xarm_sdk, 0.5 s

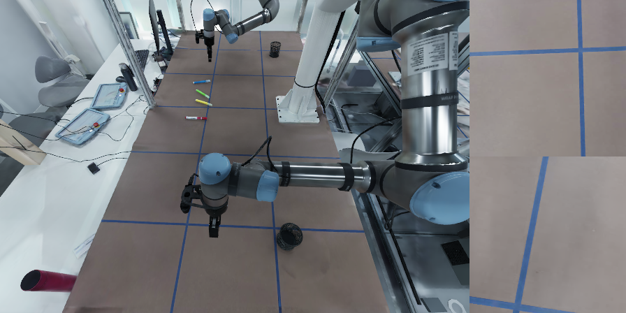R 625 -459 105, 9 -5 -100, 16 -99 6, 88. L 455 836 221, 5 10 -99, -1 -99 -10, 88. Camera 380 1054 923, 2 -58 -82, -100 -3 0
right.set_servo_cartesian([624.9, -458.7, 105.1, 176.4, -4.4, 9.4])
right.set_gripper_position(850)
left.set_servo_cartesian([454.9, 836.2, 220.8, -174.1, -3.0, -1.2])
left.set_gripper_position(850)

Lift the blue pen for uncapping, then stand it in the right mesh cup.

right.set_servo_cartesian([621.7, -307.3, 71.7, 180.0, -8.1, 12.8])
